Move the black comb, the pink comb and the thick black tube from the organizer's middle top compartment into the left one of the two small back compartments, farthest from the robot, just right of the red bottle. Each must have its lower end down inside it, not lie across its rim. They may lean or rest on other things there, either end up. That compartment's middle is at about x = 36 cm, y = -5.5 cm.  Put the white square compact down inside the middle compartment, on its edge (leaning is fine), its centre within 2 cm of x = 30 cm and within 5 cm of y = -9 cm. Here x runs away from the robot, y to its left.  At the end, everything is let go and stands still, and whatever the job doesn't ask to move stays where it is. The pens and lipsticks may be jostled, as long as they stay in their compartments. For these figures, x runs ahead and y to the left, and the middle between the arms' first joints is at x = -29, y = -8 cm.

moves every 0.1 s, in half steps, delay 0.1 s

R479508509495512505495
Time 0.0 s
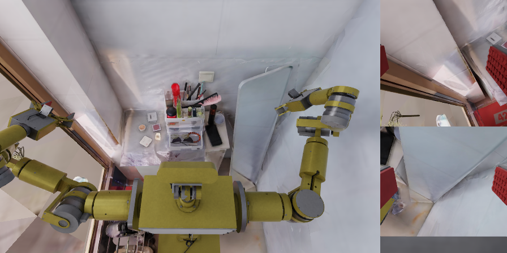C560 R603688388498586551584474547084e637677353 L372670370503560580586540467084e329671329

R461514517492526513495 L498506500
R436522528488538519490e483478506 L500506500
R414530537483550524493e473470507
R416534538481554524490
R410532539481552526493
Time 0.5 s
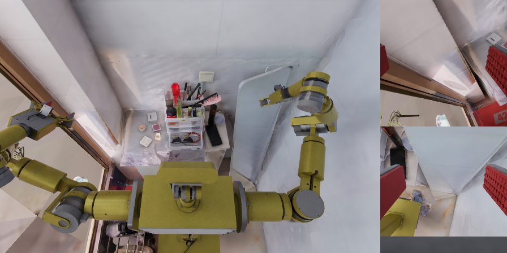C560 R585695396499592539599496512070e629674356 L372670370503560580586539467084e329672329

R408532538481552526490
R408534538481554526492
R408534538481552526490e439498516
R408532538481552526492e440500512
R410532539483554524490
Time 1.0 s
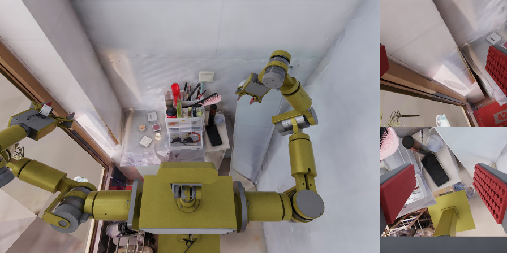C560 R559704406491597524589518459052e612674362 L372670370503560580586539467084e329672329

R408532538483552526492
R408532538481552526490
R408532540481554526492
R410536539481554526490
R412538537481552524493
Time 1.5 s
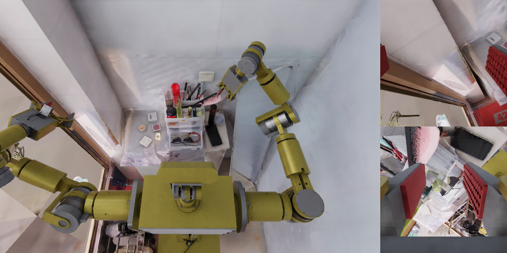C560 R533714417476596514550525417034e595677364 L372670370503560580586539467084e329672329

R421548534482552518490
R427556533482552514493
R438566528483550510492
R447574523483548506500e468512498
R466556516490534503500e480500497
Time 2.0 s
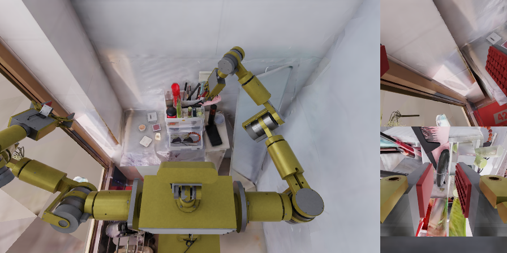C560 R513730425470595512500512401020e584681364 L372670370503560580586539467084e329672329

R487536510494520497500
R495518507496510499500
hold
R504500502
R504498502
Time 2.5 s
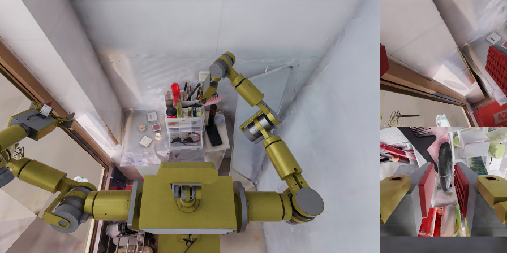C560 R511735426471595511491509401020e579680363 L372670370503560580586539467084e329672329

R504498502
hold
R502512502499502494500
R500524502495502489500
R494530499495500491500
R494532497497502492500
R496530499
R496526499e506506503
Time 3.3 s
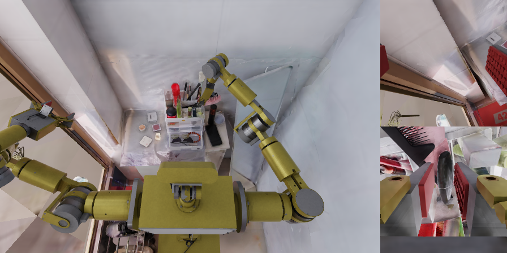C560 R511742427479597509490507401020e573678362 L372670370503560580586539467084e329672329

R500520500e510504503
R504512502
R500504502500500500495
R500502500500500500495
R500500500500500500491
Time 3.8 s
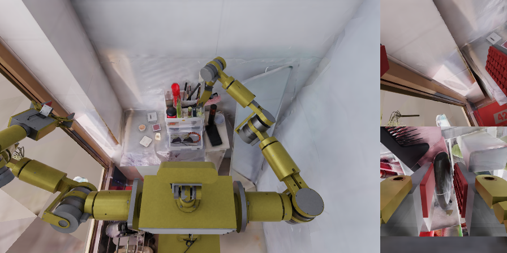C560 R509745426479597509490507401014e573679362 L372670370503560580586539467084e329672329

R500500500500500500493
R500500500500500500494
R500500500500500500495
R500498500500500500495
hold
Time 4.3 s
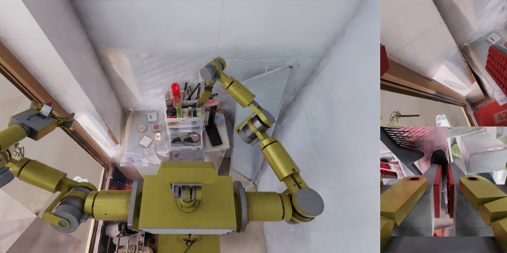C560 R510745426479597509490507401005e573679362 L372670370503560580586539467084e329672329

hold
R500500500500500500505
hold
R502494500
R502488500
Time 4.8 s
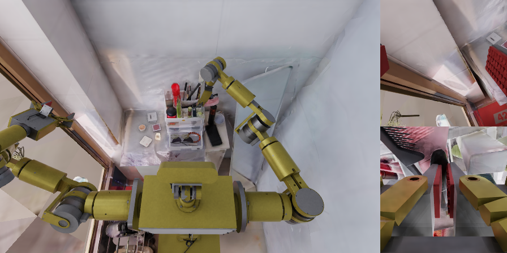C560 R510745427479597509490507401005e573678362 L372670370503560580586539467084e329672329

R504476501
R504468499
R502472498
R502476500
R502488500
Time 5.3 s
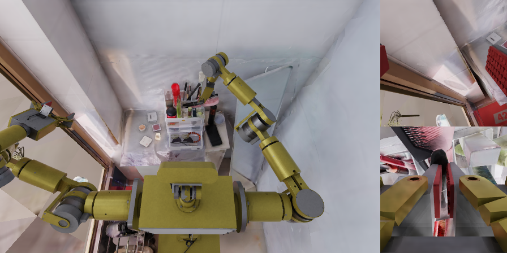C560 R512738427479597509489507401005e572674360 L372670370503560580586539467084e329672329

R498496500
hold
hold
hold
hold
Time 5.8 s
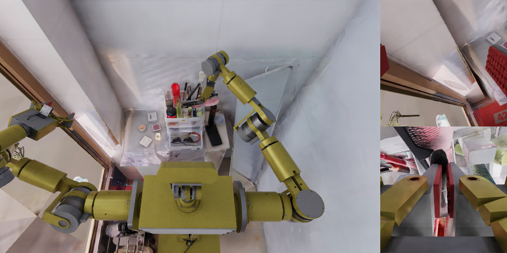C560 R512738427479597509489507401005e571672359 L372670370503560580586539467084e329672329

R501496506506488497500
R502490514513478494500
R503480527524460487500
R502470534533442482500
R496466534535440480500
R493464535537438479500
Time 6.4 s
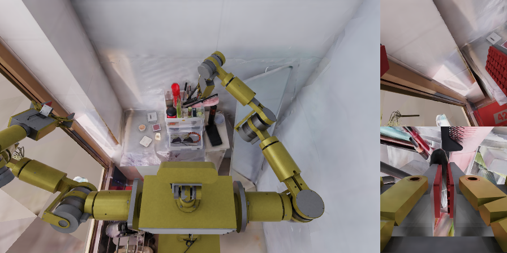C560 R510731433484596525535529411004e573673360 L372670370503560580586539467084e329672329

R488464531537438481500
R484464526537438481500
R481464524537438479500
R477464523537440481500e526532514
R468470526537438481500e519540512
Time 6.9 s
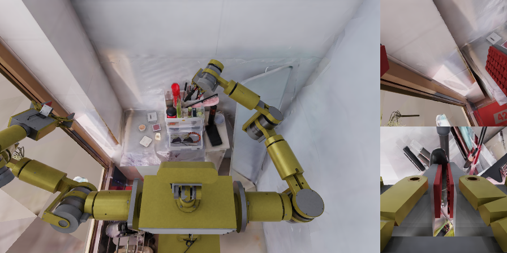C560 R505721441480585548583541463000e581677363 L372670370503560580586539467084e329672329

R458476527535436480505
R461476523535438480500
R461476521537440481500
R500500500500500500500
R500500500500500500500
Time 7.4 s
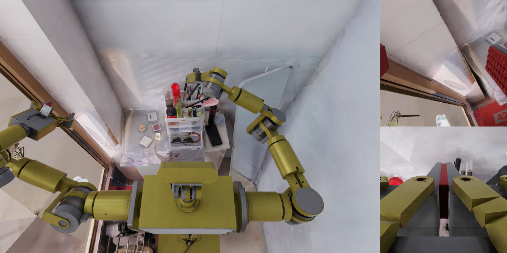C560 R499716447469577556594533508000e586682365 L372670370503560580586539467084e329672329

R483490506513478492500
R496498501502494498500
hold
hold
hold
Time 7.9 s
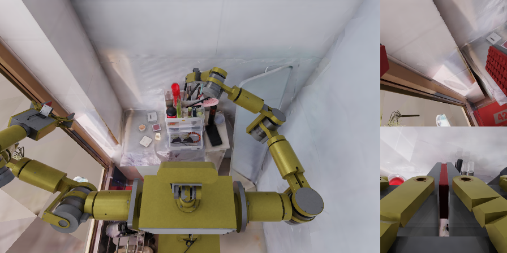C560 R495715447465574557594529520000e585682365 L372670370503560580586539467084e329672329

hold
R507504493493514505514
R512508485485526510506
R515512478476540515506
R522514471467554520500e461502493
R521514466465554522500e461500493
R517512466465554524500
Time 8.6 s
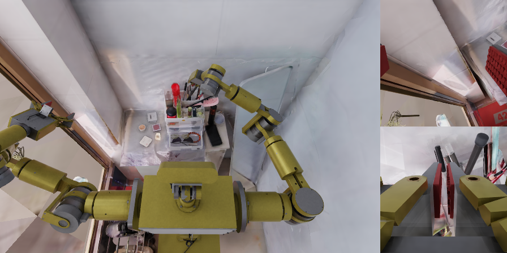C560 R502719441475584549585543470005e580681364 L372670370503560580586539467084e329672329

R522516469465556522506
R522514469465556520506
R520520470465556520508
R516524474467554522505e502480496
R513530477465554522506e508482499
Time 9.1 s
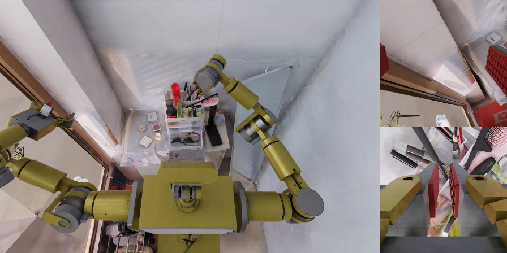C560 R506724431479593530545537419012e576678362 L372670370503560580586539467084e329672329

R516534482465556520500
R512536481465556522506
R510534483467552520500
R506526487476536513500
R505516493487520508500e524500505
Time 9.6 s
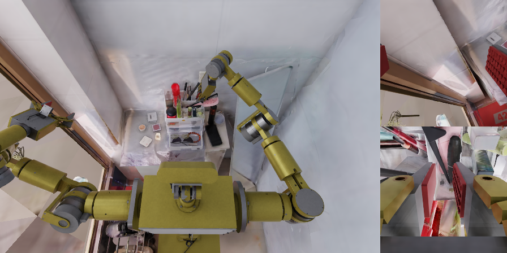C560 R510732427473595514496513401017e578678363 L372670370503560580586539467084e329672329

R502506496493510505500e520494505
R508502503
hold
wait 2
R511492495511494491508
R521482491520488482508
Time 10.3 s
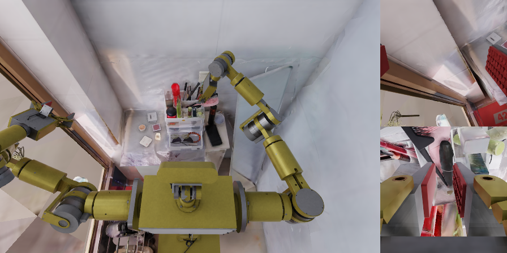C560 R511732426473595514493513401019e582679364 L372670370503560580586539467084e329672329

R536470487532480472519
R547462482543474465515
R548470484545474464522
R548478486545474462515
R543506497541476465512e519554511
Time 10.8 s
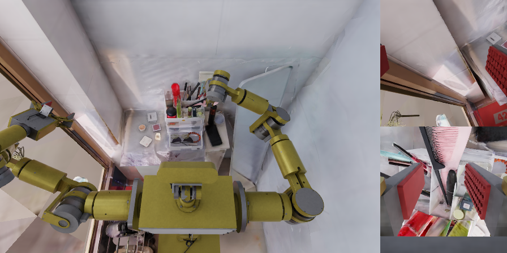C560 R521725422494590543520543412043e590681365 L372670370503560580586539467084e329672329

R536530505536476468505e515580512
R522536505525484479500
R515528506516490488500
R510514503507496495500
R500508498e492518499
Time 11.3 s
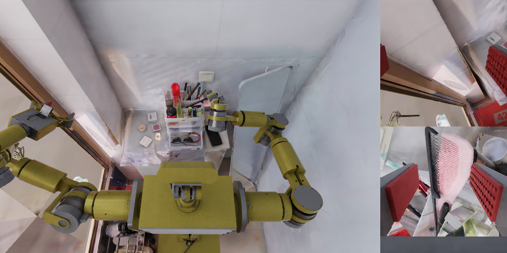C560 R529731424504576565544557430050e593695367 L372670370503560580586539467084e329672329

Re492510499
hold
hold
hold
R506512499510494501500 L527506510498504502495
R512526498522488503500 L554514519494508503495
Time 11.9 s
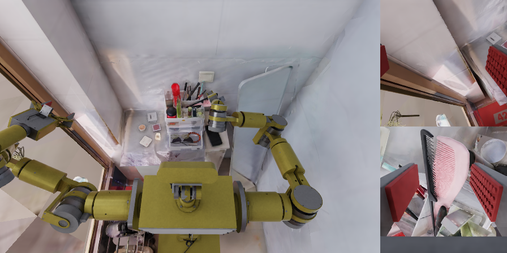C560 R530731424503575566544559432050e594701366 L373670371503560580585540466084e330671330

R513538512535480507500e517696462 L589526530491514505495
R505542527545474510500e526738423 L618534538489520507493e538478537
R497538538541478509500 L626536541487520508490e549476543
R492534547535482509500 L622534540487520508490
R497516540524488503495e543572445 L624536540487520508490
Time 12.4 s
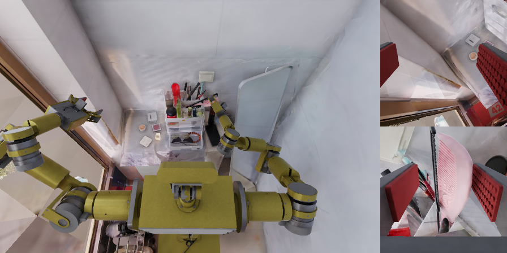C560 R528736434481541589549583473050e603742353 L404678381513569571575540448066e342666341

R501514524512494502495 L626536541487520508493
R498504512506496503495 L626538541487520508490
R504504502500500500490e479532475 L626538541487520506492
R502502502500500500495e463540471 L626538539487520508490
R500502500500500502490 L624538538487520508491e597504545
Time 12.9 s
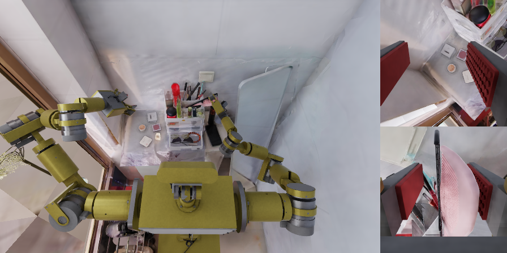C560 R529738437478536591550584478035e606753345 L439688392520578559561537430050e363664354

R500502500500502500490 L624536540487520508490e598506539
R500500500500502500495e467526478 L626538539487520508493
R500500500500500500490e456538466 L620536536487518506490
R502506500500500502490 L616534535487518506493
R502500500500500500495 L581524525491512505494
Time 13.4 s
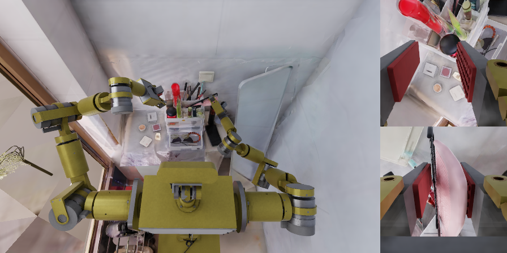C560 R529739437478536591549584478021e601758341 L469696402525585546546532417034e385664362

R502500500500500498492e459526473 L551516515494506503500e558516507
R502500500500500498493e459528471 L525508507e535516507
R500504498498502502495 L508506499
R502500500500500500495
R502502500500500498495
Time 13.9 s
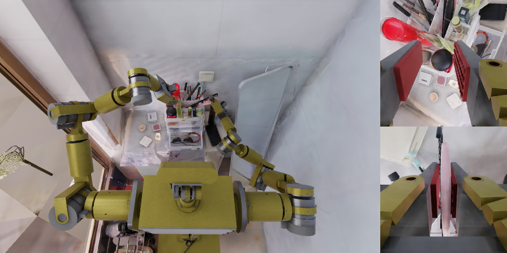C560 R528738437478535591549585479007e597760338 L479699405525587542541530414030e397666363

R502500500500500498495
R500500500500500500495
R502500500500500500495
R500500500500500500505
hold
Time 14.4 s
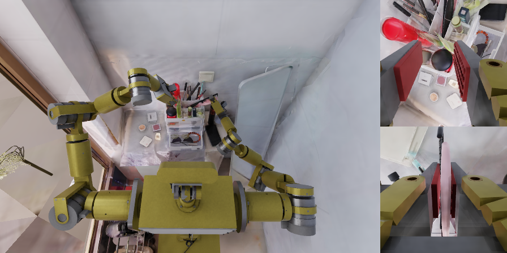C560 R529738437478535591549584479007e596761337 L479699405525587542541530414030e398667363

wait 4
L513512510498504500500
L528526520496508499500
L544544532494514501500
L555556541492518503500e557544509
L559564542490516503500e570548507
L564566539490518503500
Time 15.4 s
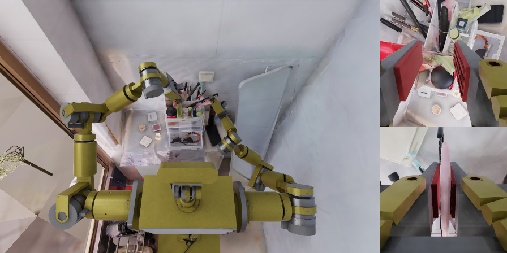C560 R529738437478535591549584479007e596761337 L491710415529590533528525407030e407673365

L550566537492516503500
L538568533492510501500
L531570526494510501495e549548496
L523568523494508501500e547552496
L521552513494506499500
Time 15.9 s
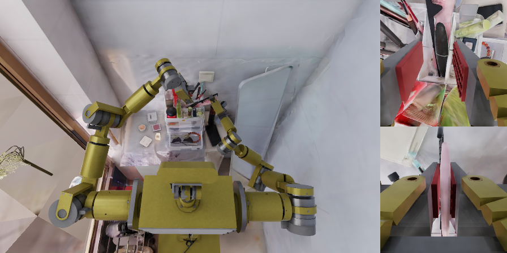C560 R529738437478535591549584479007e596761337 L501729424531592523517519403025e420682364

L511532507
L504514502
hold
hold
hold
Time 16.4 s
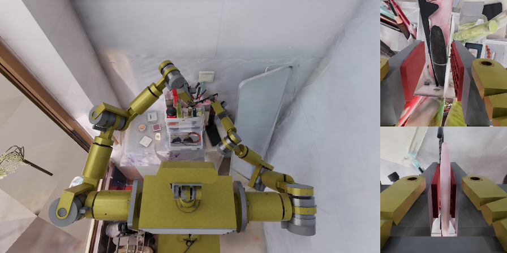C560 R529738437478535591549584479007e596761337 L502733425531592522515518403024e424686363

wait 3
L507514507498496500500
L513526512496492498500
L517534512496492498500
L517540512496490499500e534528490
L513536508e530528490
L511530506
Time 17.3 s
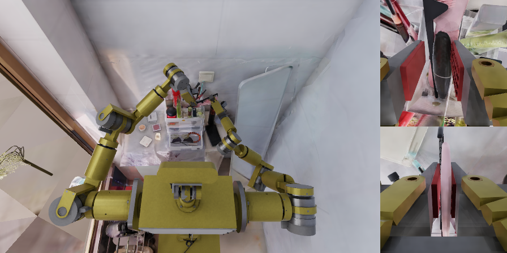C560 R529738437478535591549584479007e596761337 L506741428531593522523515404024e429689362

L508520503
L504512502
L500506502500500500495
L500500500500500500495
L500500500500500500495e504512499
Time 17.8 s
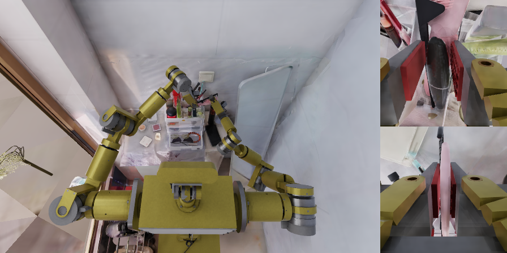C560 R529738437478535591550584479007e596761337 L507744428531593521523515404021e431692361

L500504498500500500490e504514499
L502502496500502498491
L498500500500500500492
L498500500500500500494
L500500500500500500495
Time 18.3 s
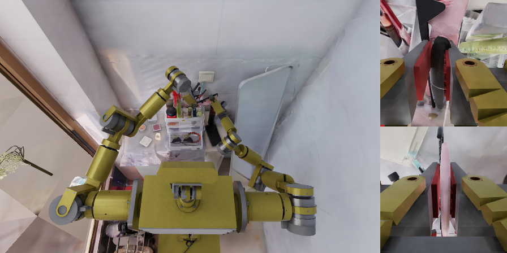C560 R529738437478535591549584479007e596761337 L507744429531592522522515404011e431693361

L500500500500500500495
L500500502500500500505
hold
hold
hold
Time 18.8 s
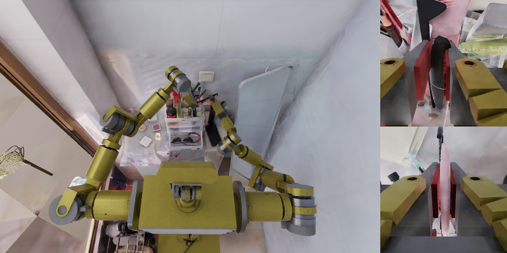C560 R529738437478535591549584479007e596761337 L507744429531592522523515404011e432692361

L504492501
L506484501
L508462501501500494500
Re480512485 L510444501501502490500
Re476514483 L505426505501502478500
L503412504502504466500
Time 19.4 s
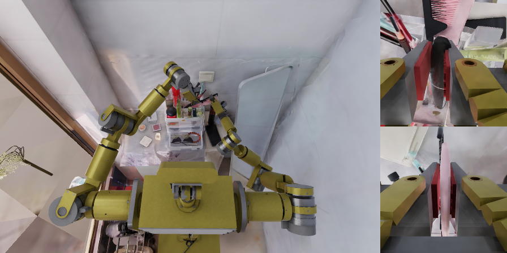C560 R529738437478535591549584479007e594762336 L509732429539589522522514404011e428690362

L496410503503506462500
L492410501501506462500
L481410493501504464500
L474408483501504464500
R502492500e484502496 L469408476501504462500
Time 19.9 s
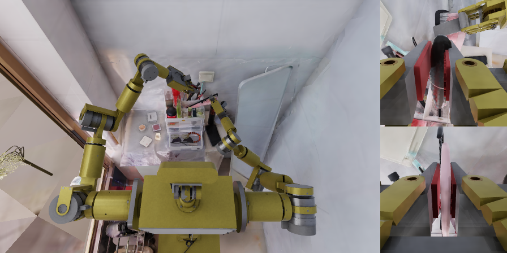C560 R529738437478535591549584479007e593762336 L506707427569569520521508403011e407695367

R504482501e484498502 L463408475501504462500e419538504
R501456504501496496500 L453420474501504464500e419540500
R499430508504492488500 L445432475500504466500
R492410515506486483505 L433452471502504470500
R488402517507482477505 L423472470501502474500
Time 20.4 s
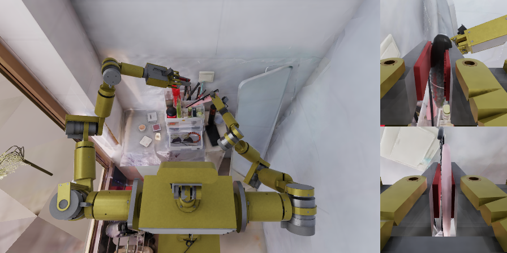C560 R528725439475536590558580484006e591754344 L493686419589542517518503402012e387708366

R486400516507482477500 L415486471499502478500
R484406514507482477500e516406565 L415494473499502480500
R489432511504488482500e518426547 L438496480500502486500
R495454507503492490505 L459502489499500492500
R498478502502496496505 L482500496
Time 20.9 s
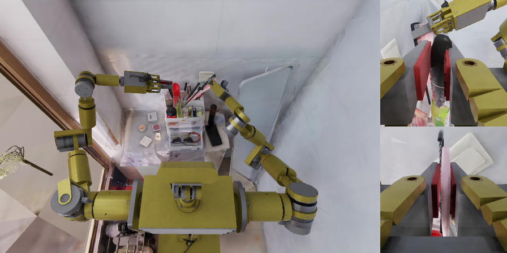C560 R524705441469538587573568496007e593736357 L476684412595528516516500401012e373721361

R500494502
hold
hold
hold
hold
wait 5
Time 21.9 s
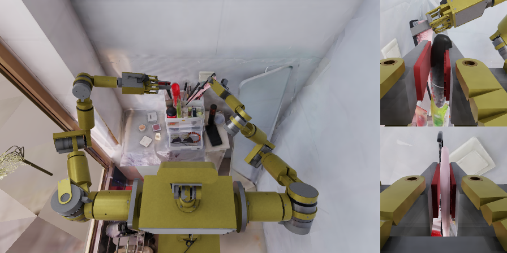C560 R525705442469537588573568497005e593734358 L475684412595527516517500401012e372722360

hold
hold
hold
hold
hold
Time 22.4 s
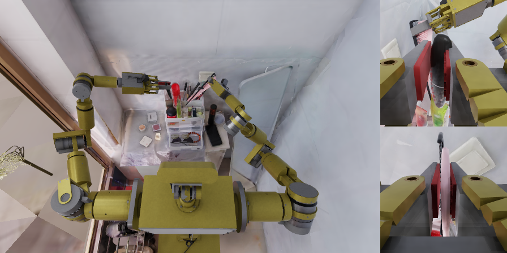C560 R525705442469537588573568497007e592731359 L475684412595527516517500401012e372722360

R487486510501496490507
R473472519505492480500
R452452530510486469500
R432440540511480459500
R420442538514480457500e482384530
R417448536514480455500e475388519
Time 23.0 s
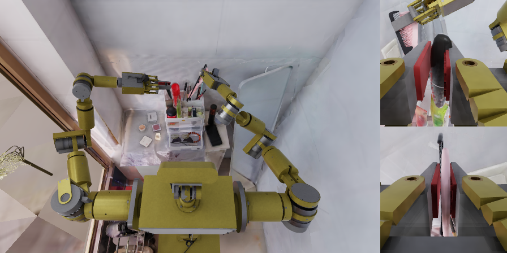C560 R513696449470540587589545510007e589717364 L475684412595527516517500401012e372722360

R411468535514478453500
R405482532514478455500
R434516526507488465500
R460538515499498478500
R483558510493506489500
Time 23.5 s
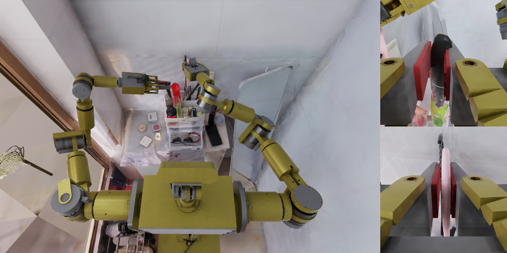C560 R492693458471543585596508528007e579697365 L475684412595527516517500401012e372722360

R501566506488512498500
R506560503488510500500
R504548502492508501500
R504542502494504501500
R502536500494502501500
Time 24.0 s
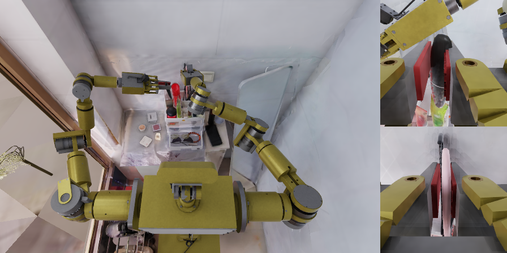C560 R492709459479552583598508520007e573699364 L475684412595527516517500401012e372722360

R502526502
R500518500
R502510500498500500518e492514497
R500502500498500500518e490508497
R502498496500500502531
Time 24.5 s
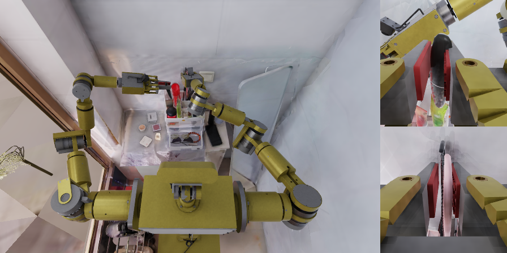C560 R492713460479553582598509519021e573702363 L475684412595527516517500401012e372722360

R509496493500500500520
R503498494500500500512
hold
hold
hold
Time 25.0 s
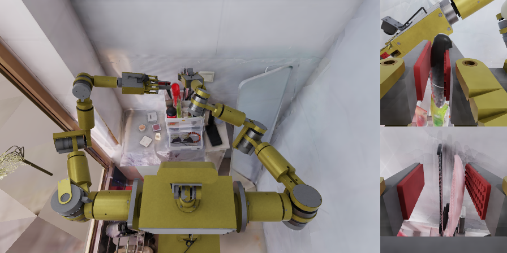C560 R492712458479553582598509520040e573703363 L475684412595527516517500401012e372722360

hold
R504490484
R508480469
R513466449
R516456436
R515456429504494501500 L507502505
R514460423508490501500 L517506510
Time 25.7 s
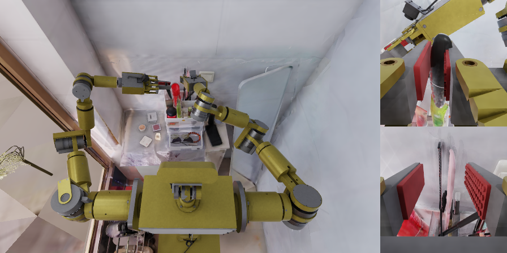C560 R496703444478552582597509521040e577703364 L475684412595527516516500401012e373722361

R517468419514482500500 L531512522499500504500
R515472413518474500500 L544516534497500508500
R520476412520474501500 L552516537497500508500
R516476409522472501500 L554516537497500508500
R497490443518476500500 L550516535499500508500
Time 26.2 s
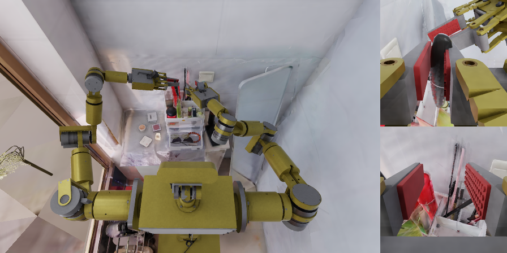C560 R500694420459538583590504543040e588711365 L487688421593533515517498401012e381717364

R481502477514480500500e508562487 L548516534499500506500
R478508497508488499500e486562484 L537512523
R481514510502496502500 L522508515498500504500
R487506506 L509504507
L504498501
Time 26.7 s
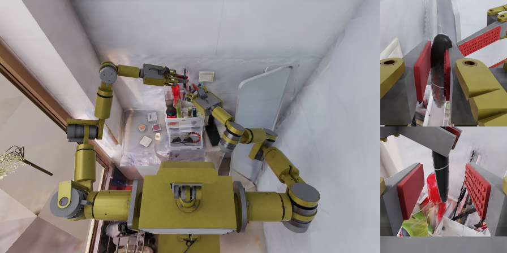C560 R497696419451532581586500552040e591721363 L495691427592536515517498402012e388712366

hold
hold
R493506509
R485510520
R480512532500500500496
R473516537e473528488
